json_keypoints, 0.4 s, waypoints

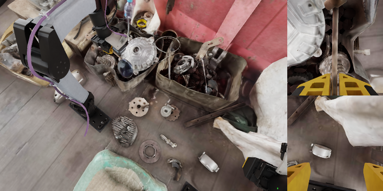R 187 -305 268, 43 9 -90, 21 -98 0, 57. L 253 361 212, -2 -17 -99, -100 -2 2, 6. Camera -9 -28 772, 30 24 -92, 62 -78 0
{"right": {"points": [135.5, -315.4, 375.7, 179.3, -267.1, 267.9, 195.4, -342.0, 268.1]}, "left": {"points": [255.0, 381.5, 329.7, 240.3, 360.7, 211.8, 265.9, 361.2, 211.3]}}

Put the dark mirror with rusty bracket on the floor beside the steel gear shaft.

{"right": {"points": [135.5, -315.3, 375.7, 179.2, -266.7, 267.9, 195.4, -342.3, 268.2]}, "left": {"points": [207.3, 212.5, 336.8, 199.6, 184.2, 220.0, 219.4, 187.2, 219.7]}}
